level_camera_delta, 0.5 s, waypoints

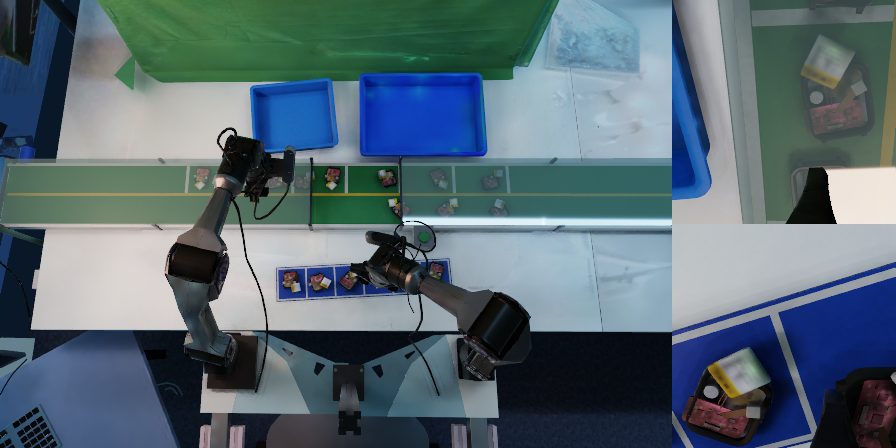R 80 1184 156, 2 100 -2, 97 -2 -24, 42. L -205 1137 391, 0 100 5, -6 5 -100, 52. Camera 1231, -2 97 24, 100 2 0

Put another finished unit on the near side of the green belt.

R496488510500500500467 L500500500500500500501
